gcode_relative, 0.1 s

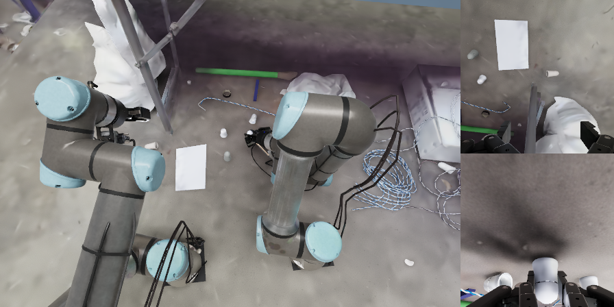R 526 -95 32, 66 39 -64, -51 86 1, 31. L 374 304 428, 50 1 -87, 1 100 1, 88. Camera -86 40 1007, 47 -3 -88, -11 -99 -2

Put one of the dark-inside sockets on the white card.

T1 G91 G1 X0.0 Y0.0 Z0.0 A0.0 B0.0 C0.0 S0.4
